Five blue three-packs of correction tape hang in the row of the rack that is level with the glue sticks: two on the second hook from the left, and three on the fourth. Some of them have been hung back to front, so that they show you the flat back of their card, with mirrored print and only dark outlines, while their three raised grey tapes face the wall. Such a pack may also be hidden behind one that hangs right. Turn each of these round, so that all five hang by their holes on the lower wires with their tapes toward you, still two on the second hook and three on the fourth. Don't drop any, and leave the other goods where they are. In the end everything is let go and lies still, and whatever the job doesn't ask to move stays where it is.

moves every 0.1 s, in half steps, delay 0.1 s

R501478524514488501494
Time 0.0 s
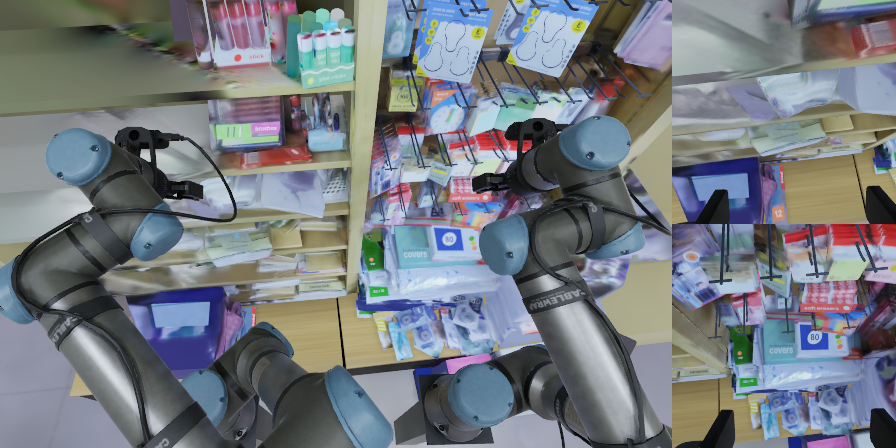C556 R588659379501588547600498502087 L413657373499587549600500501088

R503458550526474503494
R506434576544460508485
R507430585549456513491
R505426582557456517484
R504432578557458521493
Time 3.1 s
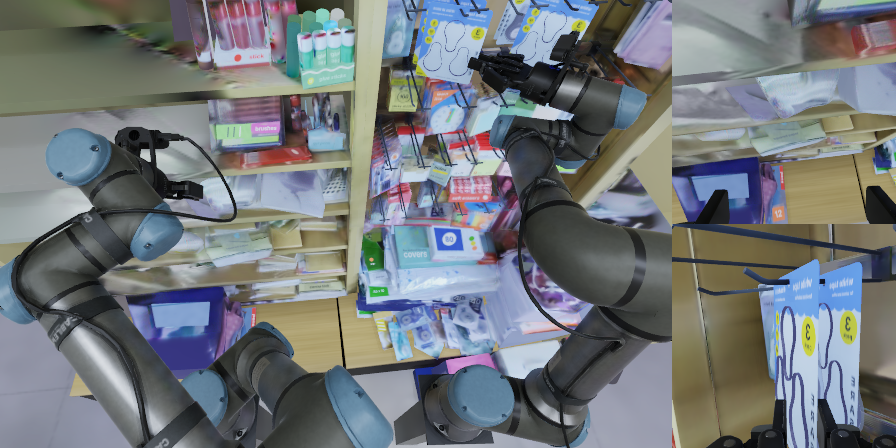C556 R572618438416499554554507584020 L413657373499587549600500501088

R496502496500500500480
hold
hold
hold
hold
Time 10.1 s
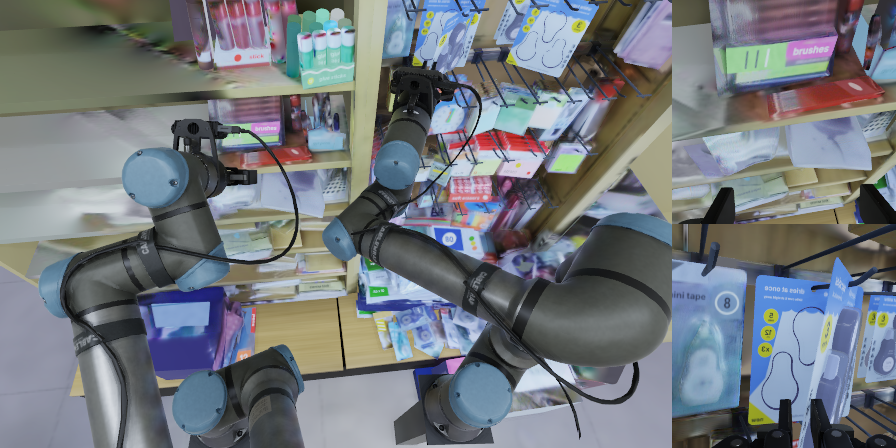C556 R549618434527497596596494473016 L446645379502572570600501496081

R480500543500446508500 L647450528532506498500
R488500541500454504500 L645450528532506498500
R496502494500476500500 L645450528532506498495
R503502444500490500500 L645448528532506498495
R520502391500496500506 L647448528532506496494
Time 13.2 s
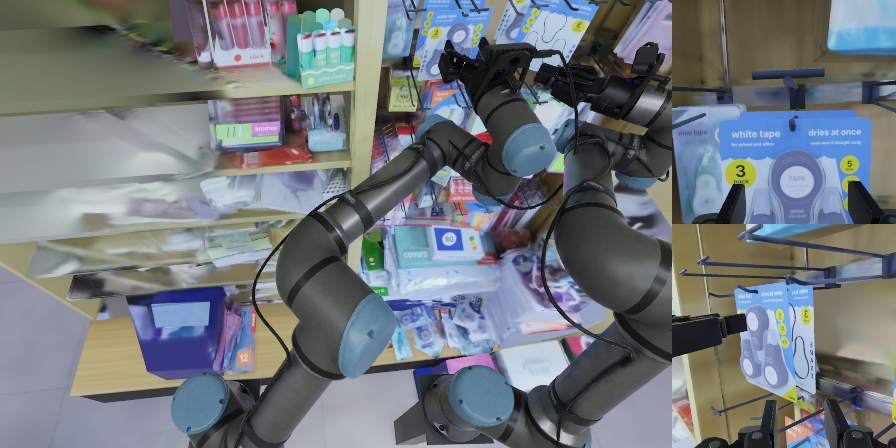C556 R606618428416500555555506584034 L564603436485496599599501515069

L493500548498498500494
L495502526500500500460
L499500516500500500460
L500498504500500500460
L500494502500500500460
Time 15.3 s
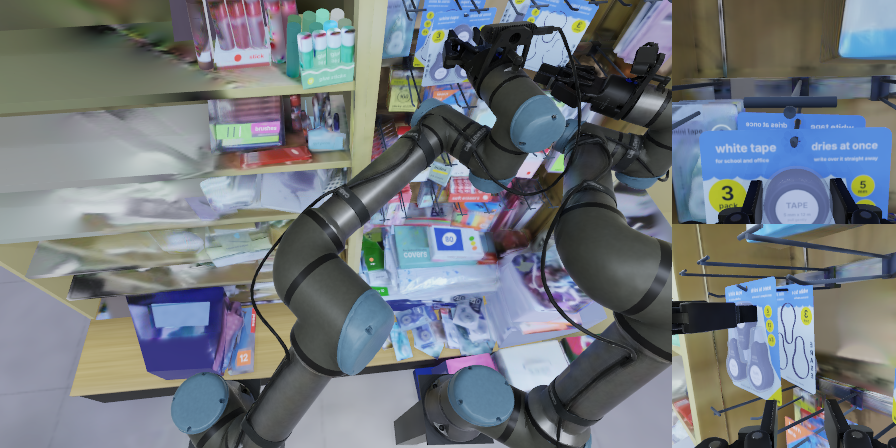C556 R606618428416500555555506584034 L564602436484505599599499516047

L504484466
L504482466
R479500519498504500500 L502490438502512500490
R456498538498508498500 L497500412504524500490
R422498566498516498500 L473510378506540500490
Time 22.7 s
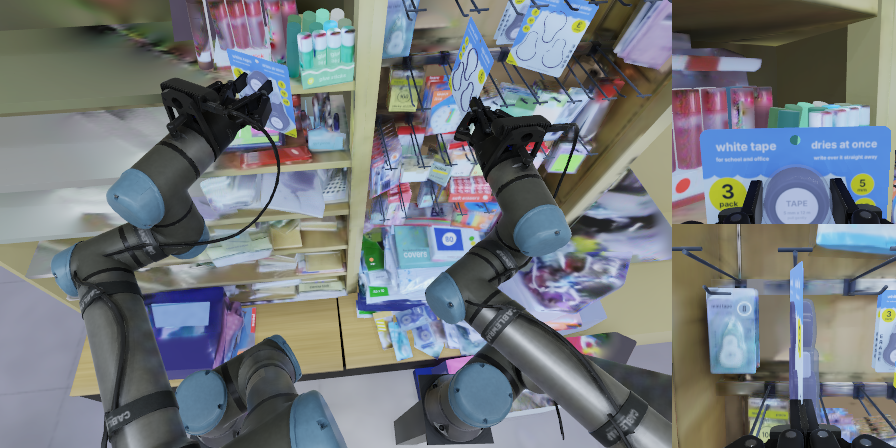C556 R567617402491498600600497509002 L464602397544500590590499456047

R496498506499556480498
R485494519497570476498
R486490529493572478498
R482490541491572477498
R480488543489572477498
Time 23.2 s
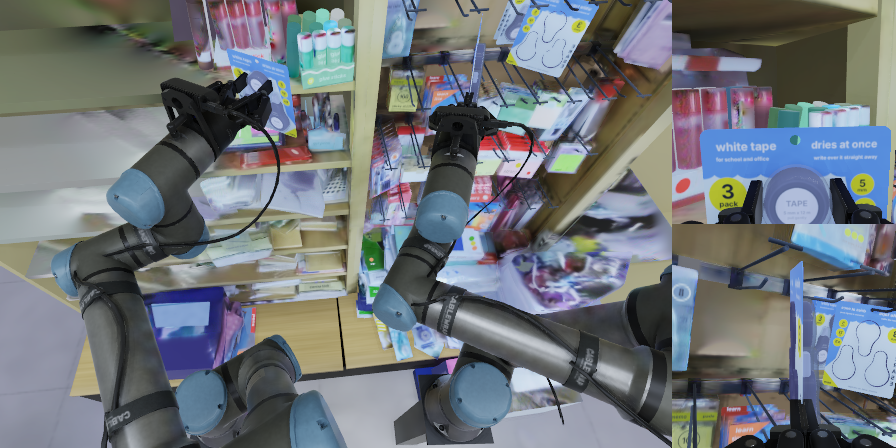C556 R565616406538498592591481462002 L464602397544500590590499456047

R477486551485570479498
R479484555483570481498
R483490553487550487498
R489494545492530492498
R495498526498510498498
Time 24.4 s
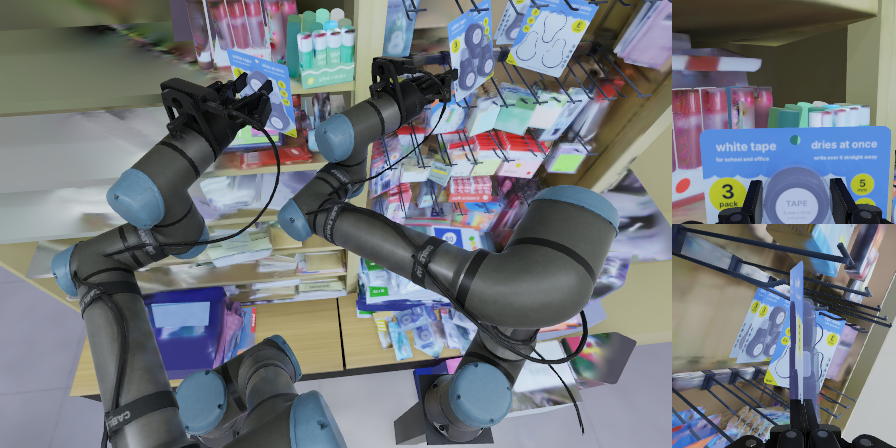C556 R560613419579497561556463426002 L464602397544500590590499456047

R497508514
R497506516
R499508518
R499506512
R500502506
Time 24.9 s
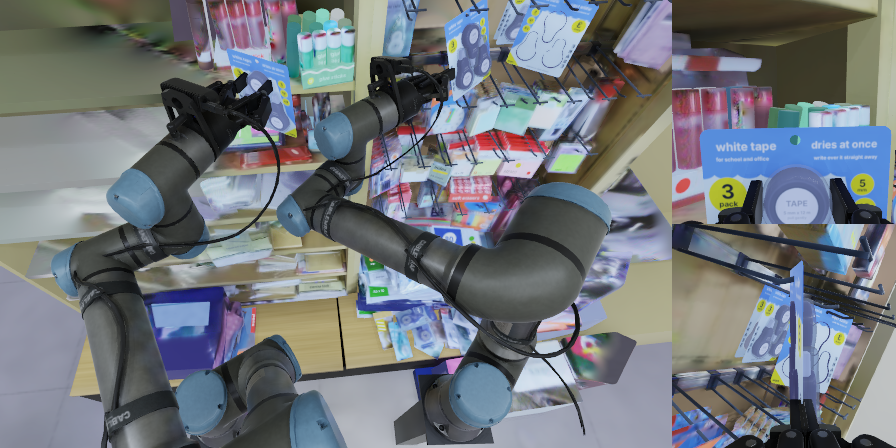C556 R559616423579497561556463426002 L464602397544500590590499456047

hold
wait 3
R499506512506492504498
R499514522512484509498
R496514534515482513498
R494510536515486515498
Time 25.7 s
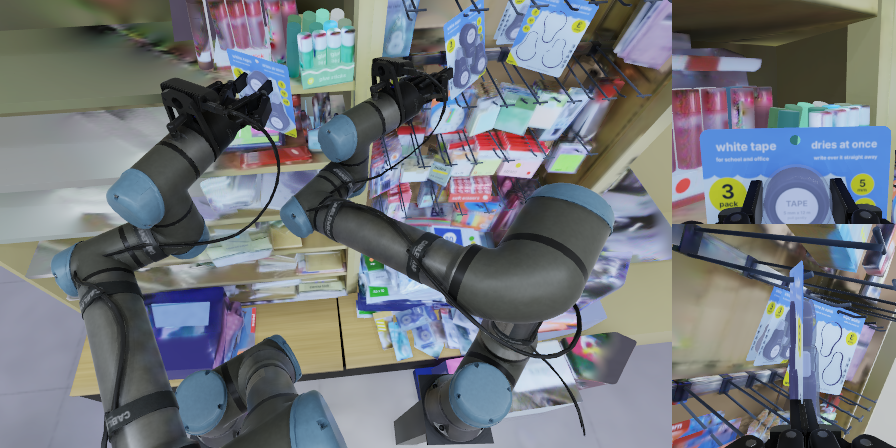C556 R559617426575497566563470428002 L464602397544500590590499456047

R494504528509492511514
R497506514504496504511
R484502505504482502513
R470502502506468504500
R462500506509446513500
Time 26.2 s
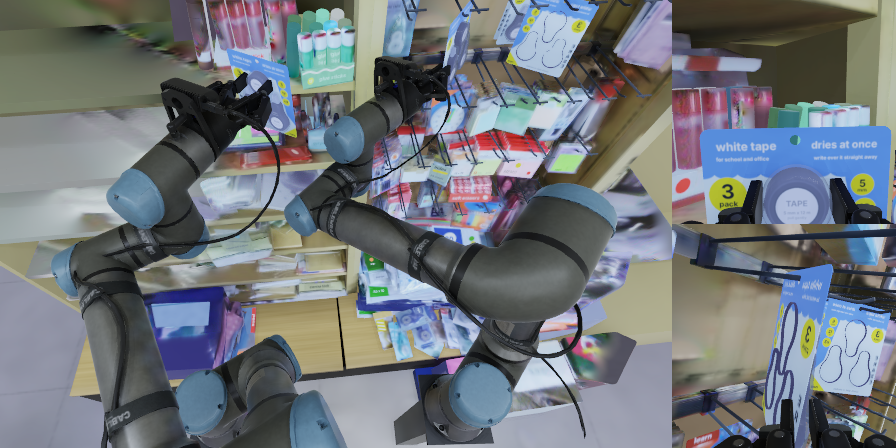C556 R556618430566497575573477435015 L464602397544500590590499456047

R465500510511440519500
R471500518513434525500
R475500521511436527500
R476500531507436522500
R474500537503436516500
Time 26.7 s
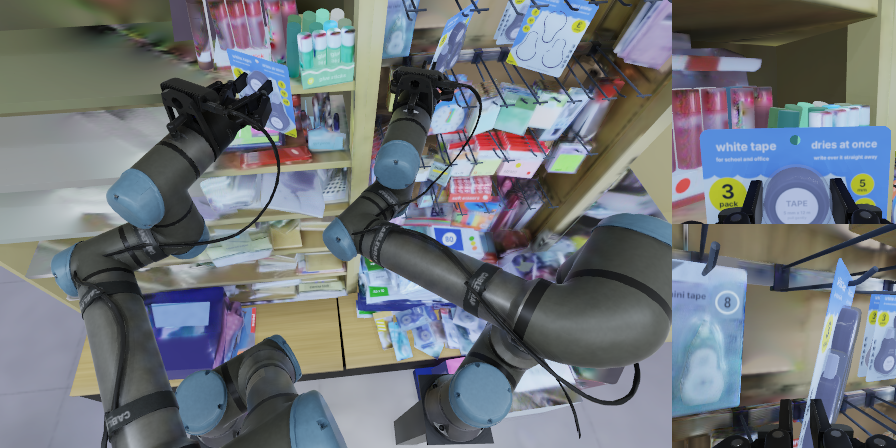C556 R549618434527498596596494473015 L464602397544500590590499456047

R480500543502446508500
R486500541500454504500
R496500492500476500500 L534500502500496500490
R503500440500490500500 L570498504500492500490
R524502387500498500507 L620496505498488500490
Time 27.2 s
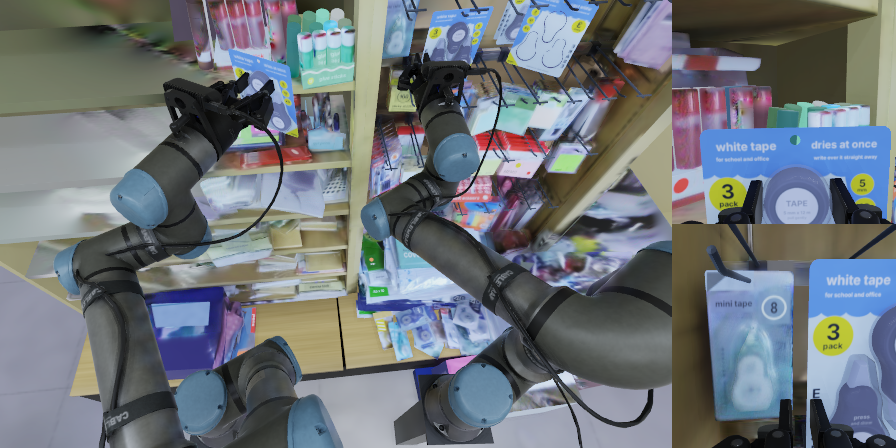C556 R545618437493498600600500507015 L470602398542500591591499458047

R545502374498494500507 L640496506498486502490
R590498399494484500509 L658496505498486502490
R622494433490478501500 L656498505498484502490
R652492477488474501500 L656496505498484500490
R653492491486472501500 L658498505498484500490
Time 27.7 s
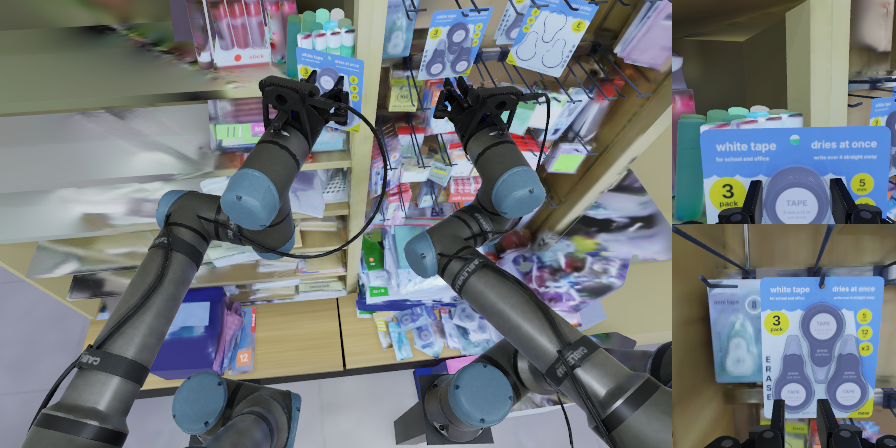C556 R562617418483502598598501517024 L500601399533502595595500467047

R656492505488470499500 L656496505498486500490
R656496505490468499500 L656498505496484500490
R654502505494468500506 L656496507496484500490
R650504505496468502506 L656498509496484500490
R646506502500468504507 L653498521498484502490
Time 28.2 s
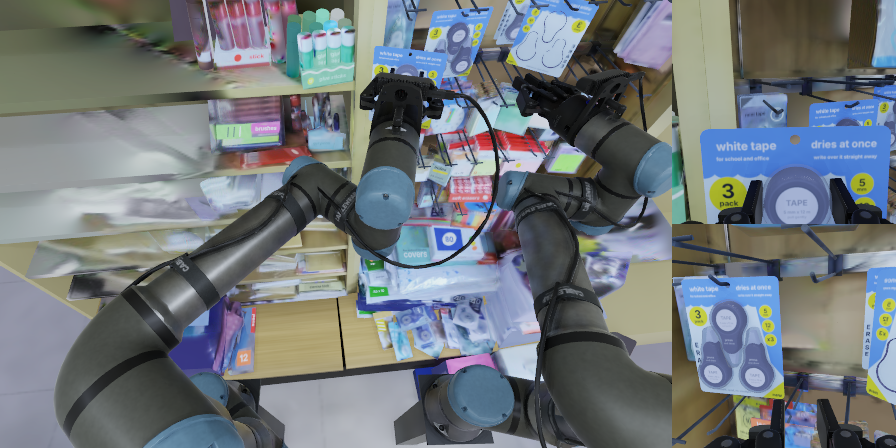C556 R597616418459510591591503541027 L535600400520504598598499480047

R644506502502468506500 L652500533498482502490
R638506502506468506500 L622498573496478502490
R636506504506468508500 L594498604496476500490
R626504533507464510500 L545498629496476500490
R617502563507460510500 L517498631498478500490
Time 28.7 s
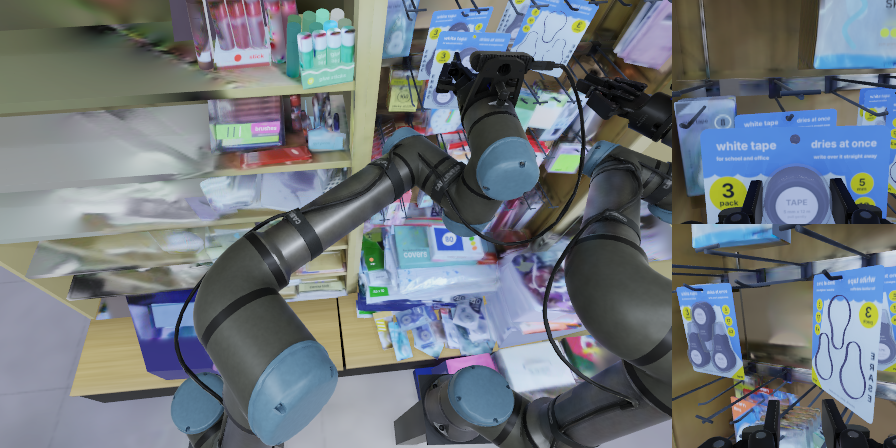C556 R629617419437505577578506563031 L563600414505507600600500495047

R575502584506468508500 L494500602498486500490
R541502582504478504500 L496502570500494500490
R509502551500492502500 L498502528
R503502522 L499500512
hold
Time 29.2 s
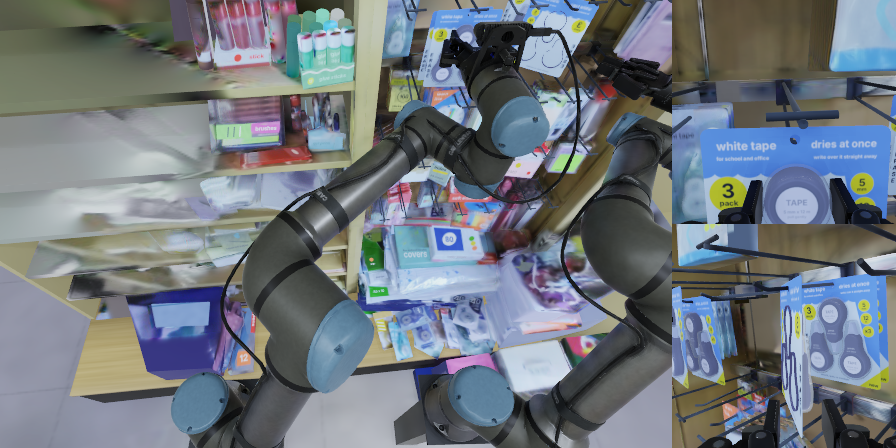C556 R642618434423499564564507576031 L564600432497507600600500503047

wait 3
L500504506
L497506510498498500490
L497508514
L497508514
L499508516
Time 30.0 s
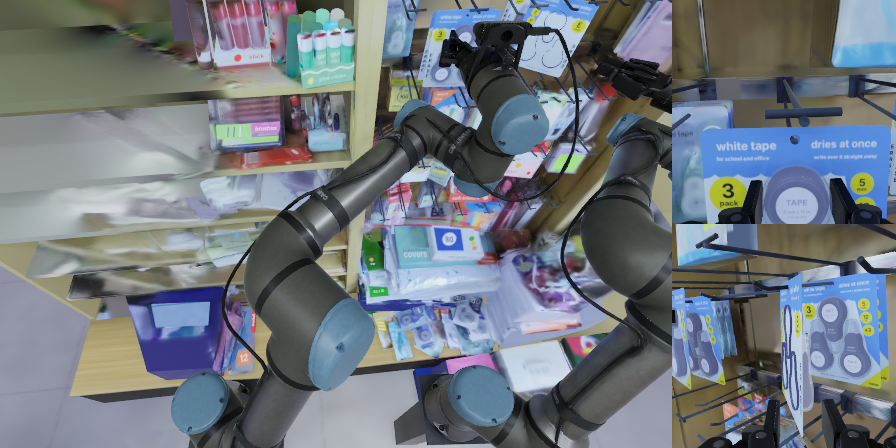C556 R642618434423499564564507576031 L564601433496508600600500504047

L499508518
L499506514
L500504506
hold
hold
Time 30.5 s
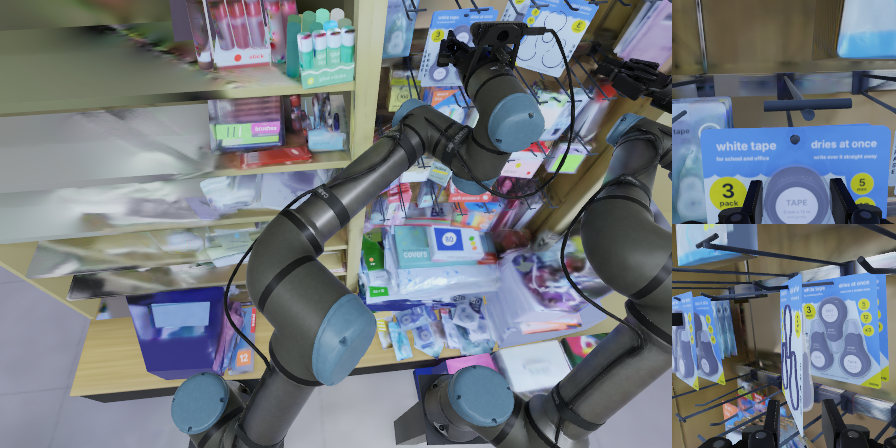C556 R642618434423499564564507576031 L564602436496508600600500504047

hold
R477500521500500498500 L500504508
R452498541498500496500 L499508514
R437498553 L499506526506500498490
R441498549498500496500 L498502532510500499490
R456500540 L498500536512500501490
R464502532498500498500 L496502536510500501490
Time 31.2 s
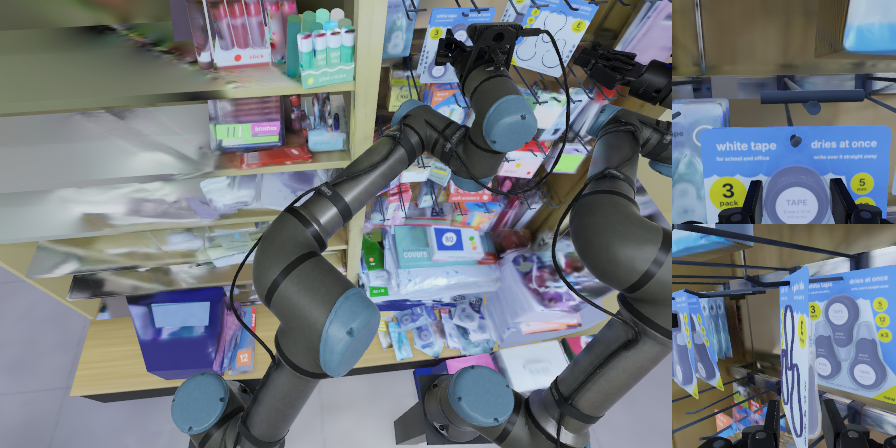C556 R631617443423502564564506576031 L563603440496504600600499504047

R477500513498500500488 L497502526508500500519
R486502501498500500488 L497502516506500500519
R494500494500500500470 L500502504504500500519
R498500498500500500480 L500502504502500500512
R500500500500500500481
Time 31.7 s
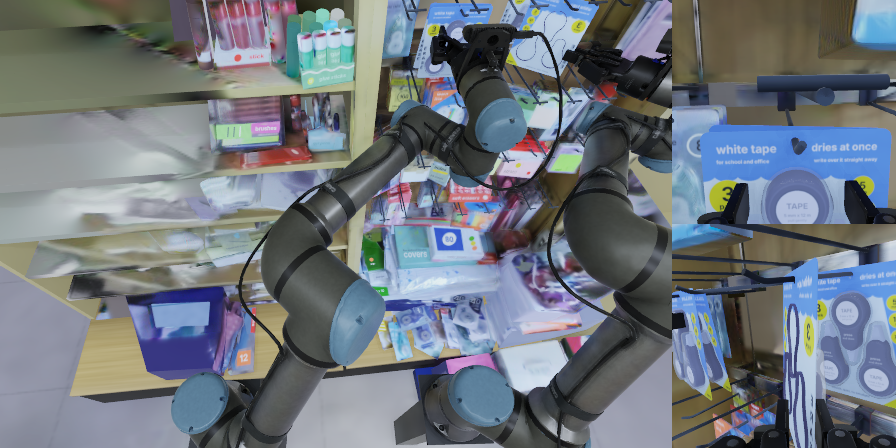C556 R627617445423503564564507576011 L563603444496499600600499504066

hold
hold
hold
R499498484498498504500 L502500462
R496496468496496508498 L502502424
R492496458487494515498 L499500372
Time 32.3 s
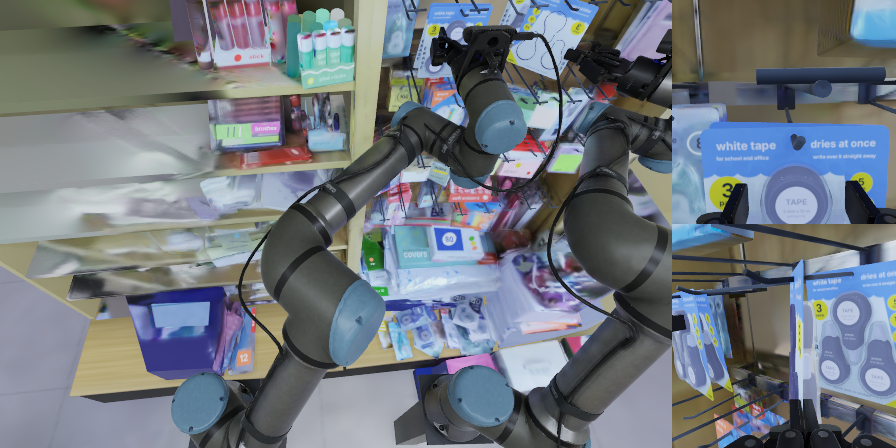C556 R627617444423502564564508577003 L563604441496499600600499504066

R488498459483494521498 L494496351
R490500465483494519498 L471498348500506500500
R494500468489494513498 L450500363500508500500
R498496470492496508498 L412502393500512500504
R496490466489498509498 L393502416500514500500
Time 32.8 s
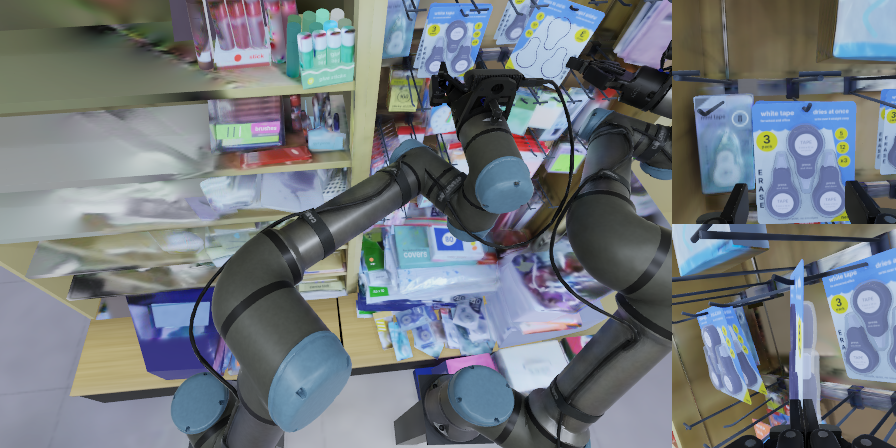C556 R625617435420499560558524578003 L557604411500499600600500500066

R496488466487498509498 L365502448500518500508
R498484464489498509498 L356502466500520500500
R500484462494498504498 L353504480500522498507
R502484460 L357506482500522500500
R499494454506516496498 L361506482500522500507
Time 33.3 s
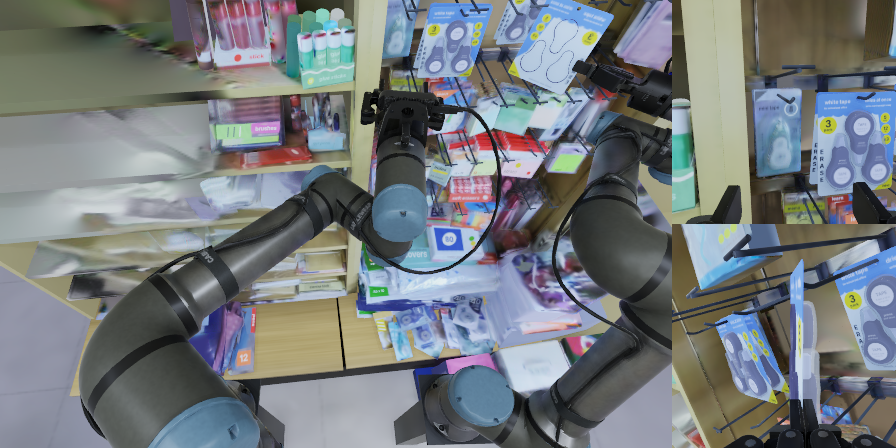C556 R624614427419499559556533576003 L525606400516500599599499484077

R495504448511534491498 L365504482502522500500
R493512444515556485498 L371506481500522500507
R493514442517564481498 L377506481500520500500
R495512446517568477498 L395506480500518500506
R495510452515566475498 L411506483500516500500
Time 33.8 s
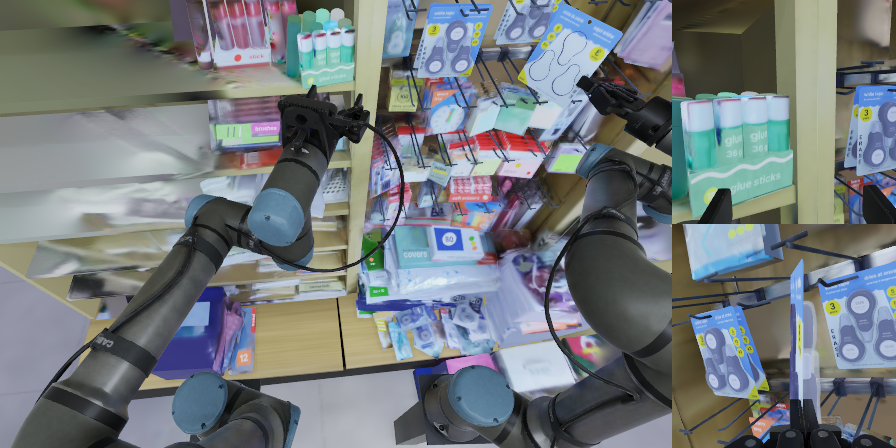C556 R623616416444499583581520555003 L498607397531500595595500469085

R494506460512568473498 L451504489500510500500
R496506466509568474498 L478502495
R493502478505568474498
R493500488503568476498
R488498503499570476498
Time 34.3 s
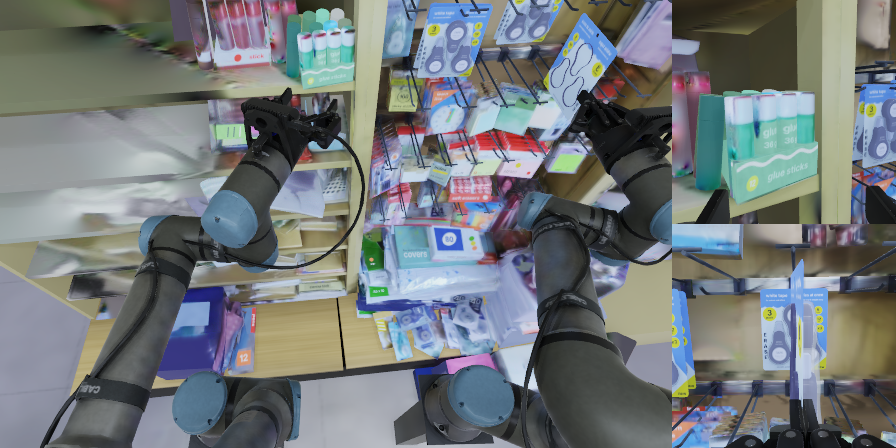C556 R622617408494498600600498506003 L490608395536499593593500464087

R487498513497570478498
R485496525495566482498
R487496519497548488498
R485494525495550488498
R484490533493556488498
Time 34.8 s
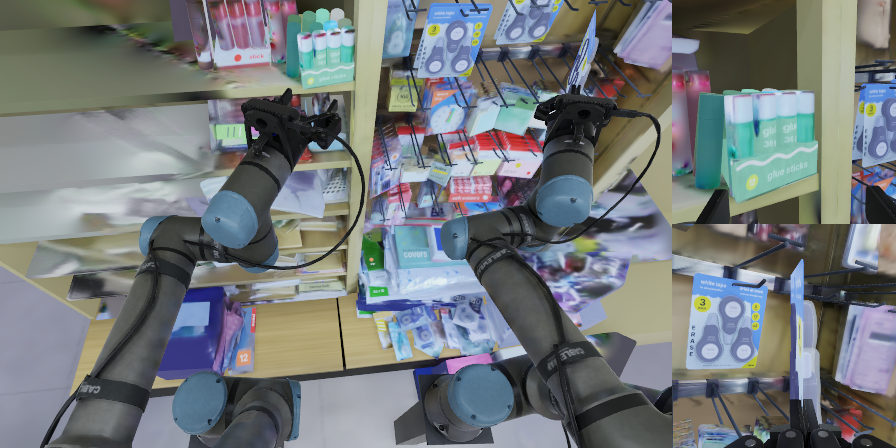C556 R620617411541498591590484459003 L490608395536500593593500464087

R473490547489570483498
R477488551487568483498
R475488557483568483498
R481490555487548489498
R485496547490530493498
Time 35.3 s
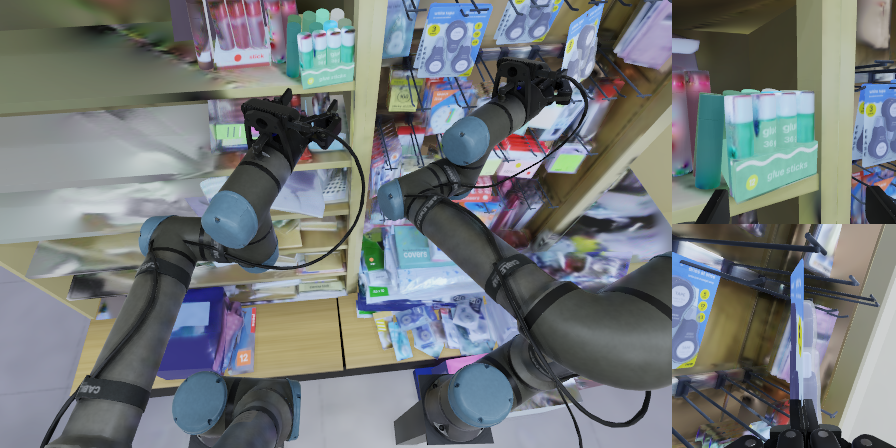C556 R615614422580497560556469423003 L490608395536499593593500464087

R494500528496510498498
R497500512
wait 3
R498502504
R498506508
R497508514
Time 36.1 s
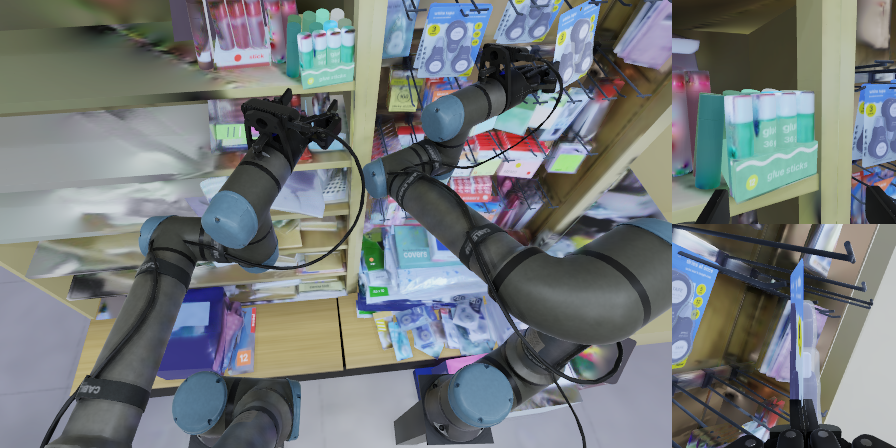C556 R614614427585497553549465420003 L490608395536499593593500464087

R497506516
R497506520
R499506520
R499504514
R500502506
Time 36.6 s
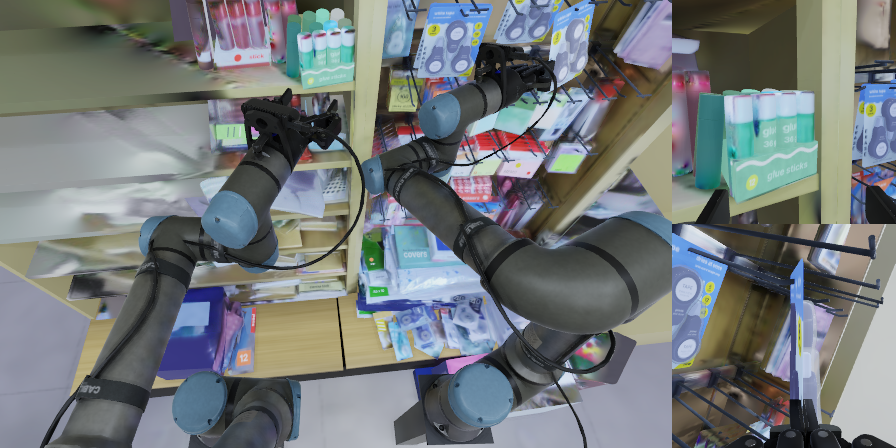C556 R613615430585497553549465420003 L490608395536499593593500464087

hold
hold
R497506516510496505498
R492512530517492511498
R492512540521490513498
R490508537517492513498
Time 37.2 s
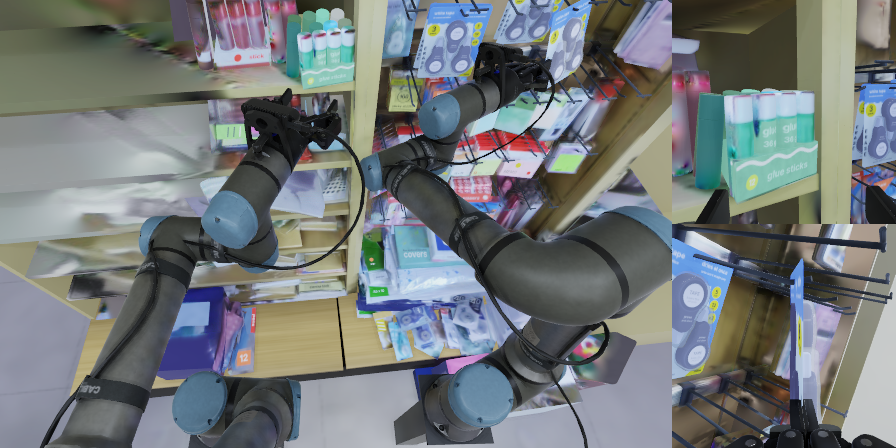C556 R613617434583497555552473419003 L490608395536499593593500464087

R492504536515494511498
R490502533515496511498
R495502524510498507514
R497502514504498502511
R485502509506486504513
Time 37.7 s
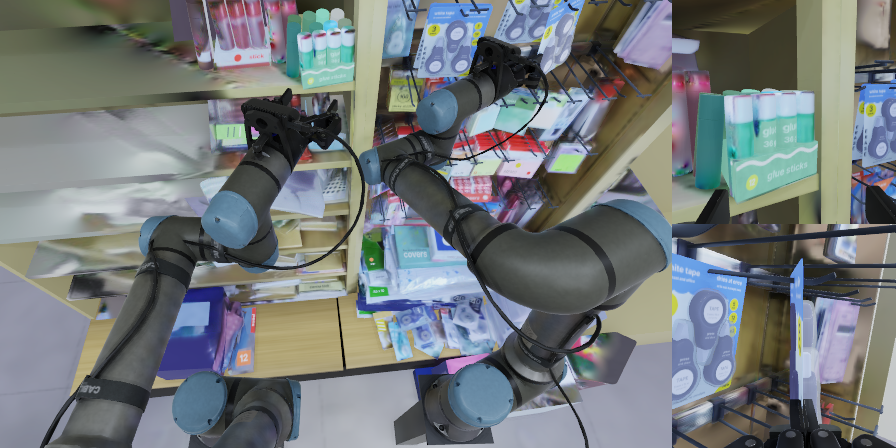C556 R611618440582497558557486419008 L490608395536499593593500464087

R471500512510474509500
R463500520513456513500
R464498526513446515500
R472500534511438513500
R478498539506438508500
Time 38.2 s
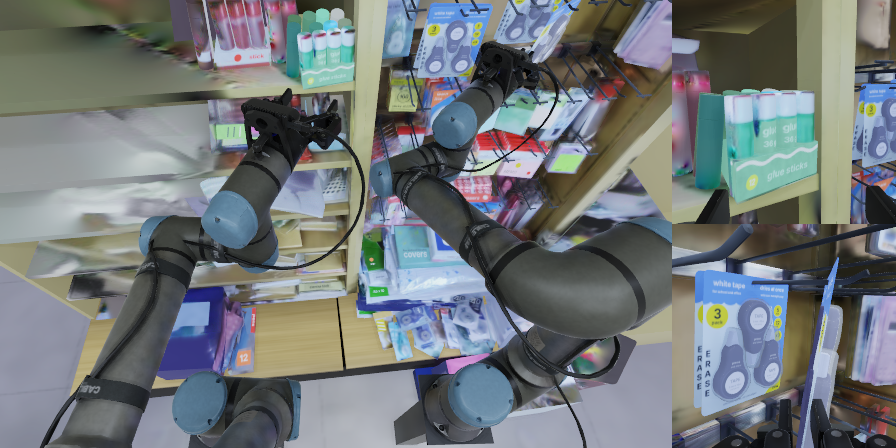C556 R605618445562498578578497438015 L490608395536499593593500464087

R486500535502450502500
R491498526500462502500
R483502483500482500511
R475502443500494500511
R462504402500500500527
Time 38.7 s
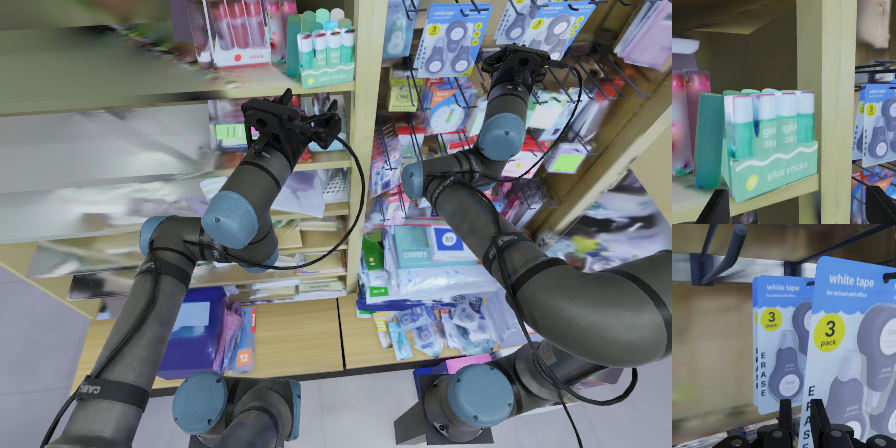C556 R600618446535498594594499465026 L490608395536499593593500464087

R458502389500500500518
R458502389500500500533
R462502398500500500520
R467502408500500500532
R467502414500500500519
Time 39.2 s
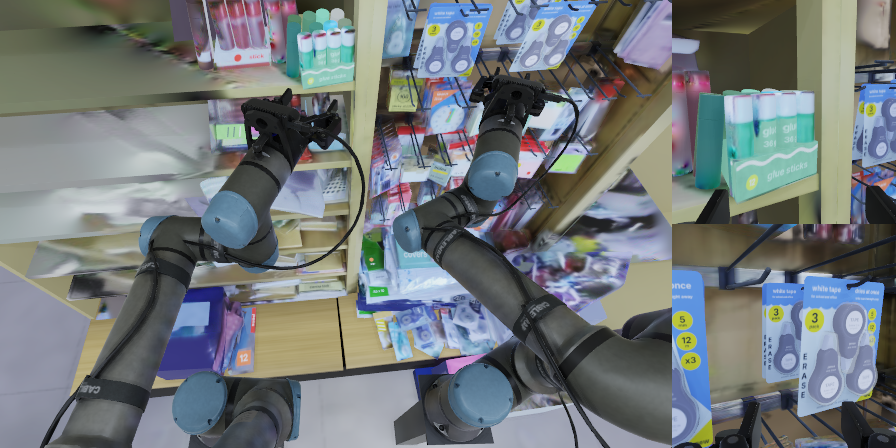C556 R591619423535498593594500465059 L490608395536499593593500464087

R472502428500500500528
R474502436500500500516
R486502463500500500512
R493502484
hold
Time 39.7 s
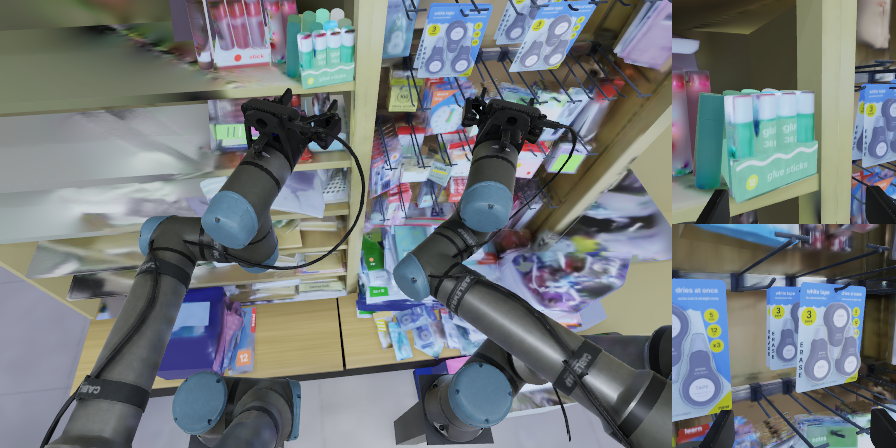C556 R587619411536497593593500464088 L490608395536499593593500464087

hold
hold
hold
hold
hold
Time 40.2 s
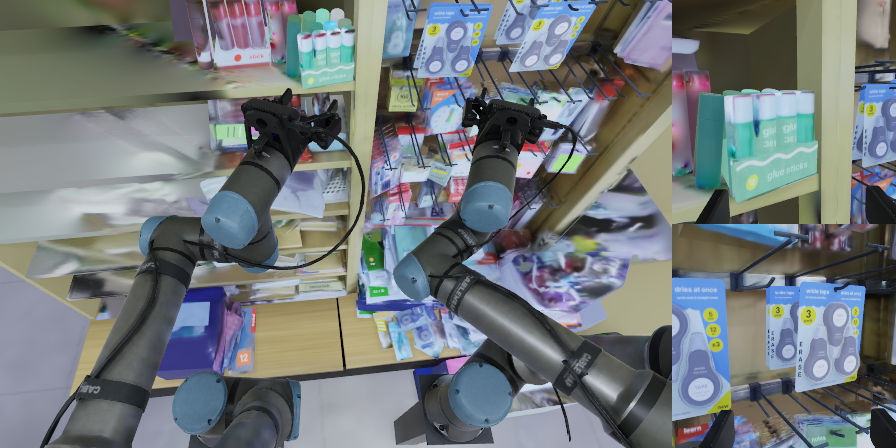C556 R587619411536498593593500464088 L490608395536499593593500464087

hold
hold
hold
hold
hold
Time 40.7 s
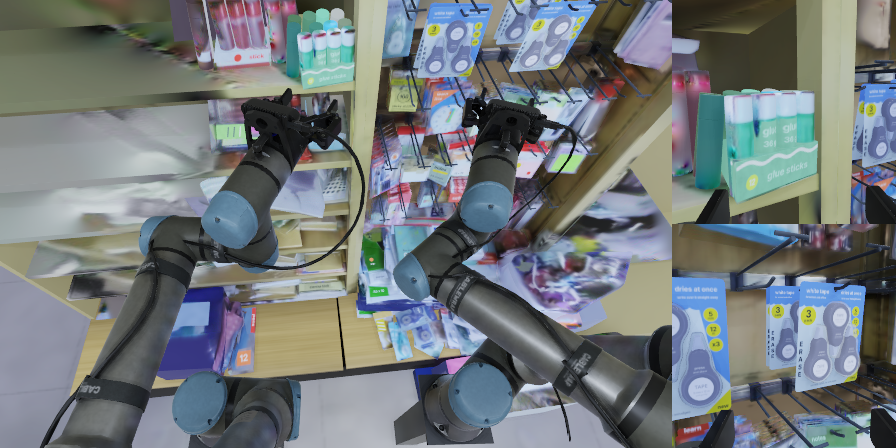C556 R587619411536498593593500464088 L490608395536499593593500464087

hold
hold
hold
hold
hold
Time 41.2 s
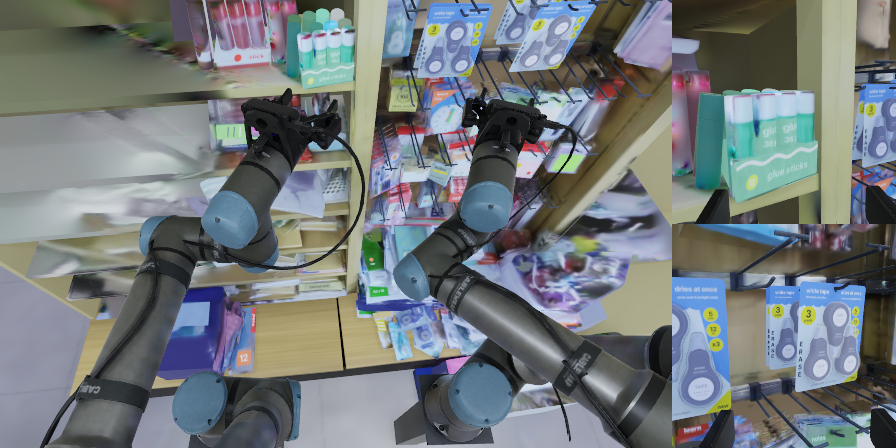C556 R587619411536498593593500464088 L490608395536499593593500464087

done
